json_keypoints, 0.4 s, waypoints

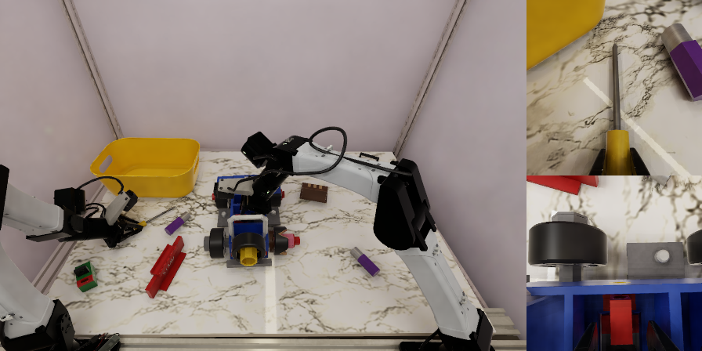R 318 49 103, -2 51 -86, 100 5 1, 36. L 337 377 15, 56 -55 -62, -70 -72 0, 18. Camera -161 -1 647, 76 0 -65, 0 -100 1
{"right": {"points": [320.6, -11.7, 206.0, 290.5, 47.7, 102.4, 346.0, 50.6, 102.8]}, "left": {"points": [269.9, 443.2, 89.5, 323.9, 363.9, 15.0, 350.3, 391.0, 14.9]}}

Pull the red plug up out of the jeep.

{"right": {"points": [320.1, -4.6, 189.4, 289.3, 54.5, 85.7, 345.5, 57.4, 85.9]}, "left": {"points": [270.1, 443.2, 89.4, 330.1, 370.1, 15.0, 344.1, 384.3, 14.9]}}
